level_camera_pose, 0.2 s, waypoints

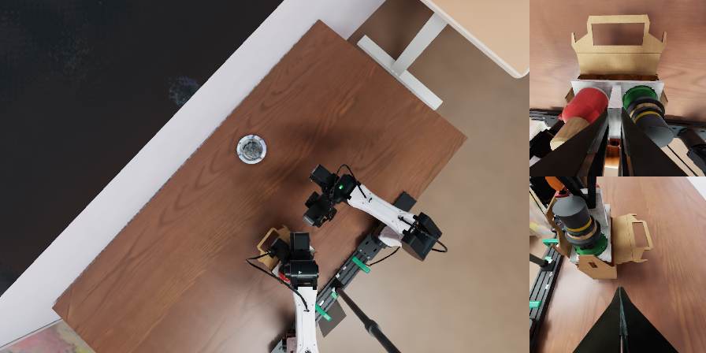R 142 1177 6, -49 65 -57, -75 2 66, 0. L 83 1143 -127, -5 100 1, 63 3 77, 13. Camera 1345, -1 99 13, 100 1 0
R536794251451565443425502566000 L521786218495600501563503577013

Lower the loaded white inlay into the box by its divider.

R536794251451565442425502566000 L521787218495600500562503578000
